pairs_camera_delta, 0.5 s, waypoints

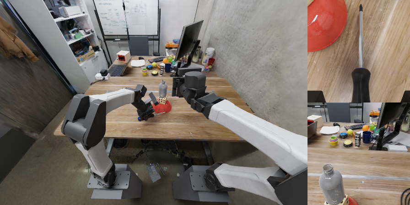R 146 -73 570, -6 -50 86, 100 -6 3, 60. L -60 105 680, 44 52 74, 35 65 -67, 30. Camera 632, -1 -69 -73

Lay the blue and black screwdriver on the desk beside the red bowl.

R: position x=+7 y=+0 z=-1 rotation rx=-0.2 ry=+0.7 rz=+0.5 grip=-1 | L: position x=+79 y=+15 z=+39 rotation rx=+1.3 ry=+16.6 rz=+14.1 grip=-16
